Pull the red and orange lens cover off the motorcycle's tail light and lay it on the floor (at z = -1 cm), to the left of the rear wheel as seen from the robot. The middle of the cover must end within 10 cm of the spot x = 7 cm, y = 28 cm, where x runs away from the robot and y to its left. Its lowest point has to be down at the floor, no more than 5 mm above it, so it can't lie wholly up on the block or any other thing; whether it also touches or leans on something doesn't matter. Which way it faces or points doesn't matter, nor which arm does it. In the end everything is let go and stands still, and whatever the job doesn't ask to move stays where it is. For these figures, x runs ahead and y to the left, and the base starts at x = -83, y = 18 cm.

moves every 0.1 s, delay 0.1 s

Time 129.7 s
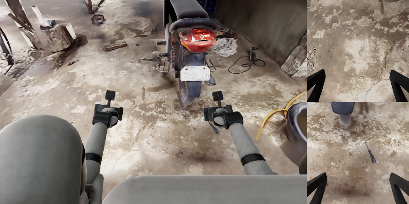C546 R581659383512566574598481501089e573606266 L440657384487565575598521499089e453605266

B519506500
B519506500
B519506500
B519506500
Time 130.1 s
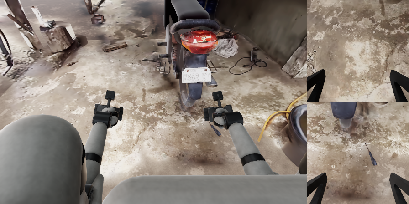C546 R581659383512566574598481501089e573606266 L440657384487565575598521499089e453605266

B519506500
B519506500
B518506500
B518505500
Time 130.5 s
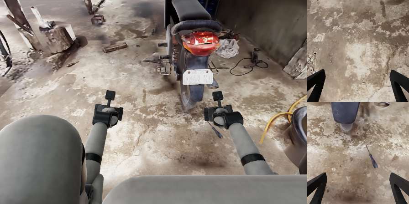C546 R581659383512566574598481501089e573606266 L440657384487565575598521499089e453605266

B518505500
B519505500
B519506500
B519506500
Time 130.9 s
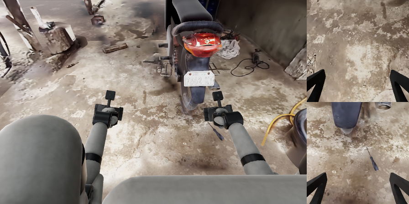C546 R581659383512566574598481501089e573606266 L440657384487565575598521499089e453605266

B519506500
B519506500
B519505500
B519505500
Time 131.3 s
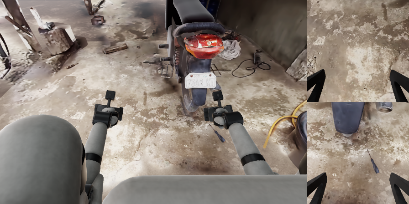C546 R581659383512566574598481501089e573606266 L440657384487565575598521499089e453605266

B518505500
B518506500
B518506500
B518506500
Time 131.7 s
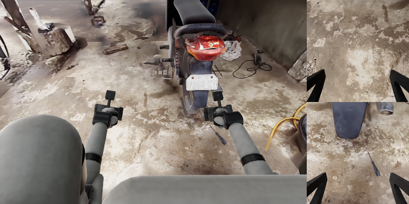C546 R581659383512566574598481501089e573606266 L440657384487565575598521499089e453605266

B519506499
B519506500
B519506500
B519505500
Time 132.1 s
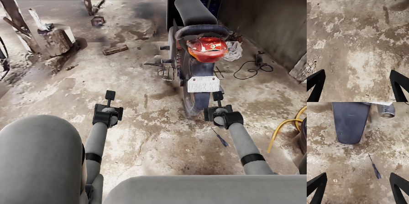C546 R581659383512566574598481501089e573606266 L440657384487565575598521499089e453605266

B519505500
B519505500
B518506500
B518506500
